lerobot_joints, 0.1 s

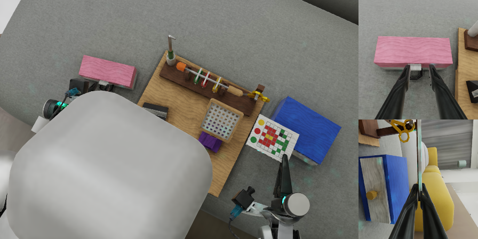R joints -1 -55 33 -9 -39 -23 5, 264 -202 129, 92 38 -13, 17 -7 98, 4. L joints 17 14 -6 -19 -23 23 18, 224 204 70, 83 14 -53, 25 -96 13, 25. Camera 114 -53 1007, 14 8 -99, 49 -87 0
{"right_j1.pos": -0.7, "right_j2.pos": -55.2, "right_j3.pos": 33.3, "right_j4.pos": -8.5, "right_j5.pos": -39.1, "right_j6.pos": -23.3, "right_j7.pos": 4.6, "right_grip.pos": 9, "left_j1.pos": 16.6, "left_j2.pos": 14.3, "left_j3.pos": -6.2, "left_j4.pos": -19.4, "left_j5.pos": -22.5, "left_j6.pos": 22.9, "left_j7.pos": 17.9, "left_grip.pos": 61}

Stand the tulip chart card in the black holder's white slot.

{"right_j1.pos": 1.3, "right_j2.pos": -49.8, "right_j3.pos": 37.0, "right_j4.pos": -21.7, "right_j5.pos": -47.0, "right_j6.pos": -16.2, "right_j7.pos": 17.9, "right_grip.pos": 0, "left_j1.pos": 17.2, "left_j2.pos": 13.7, "left_j3.pos": -4.6, "left_j4.pos": -27.9, "left_j5.pos": -33.2, "left_j6.pos": 20.7, "left_j7.pos": 27.6, "left_grip.pos": 40}
